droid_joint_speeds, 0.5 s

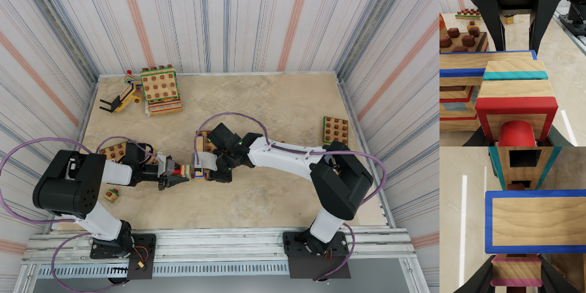R joints 50 100 65 -31 -19 -37, 216 29 71, 0 50 -87, 100 0 0, 31. L joints -8 96 23 16 74 56, 219 111 67, 2 -97 -23, -100 -1 -1, 31. Camera -113 -6 845, 49 0 -87, -2 -100 -1

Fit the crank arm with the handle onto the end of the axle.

[0.00, 0.00, 0.00, 0.00, 0.00, 0.00, 1.00, 0.01, 0.01, 0.01, -0.04, 0.01, 0.03, 1.00]
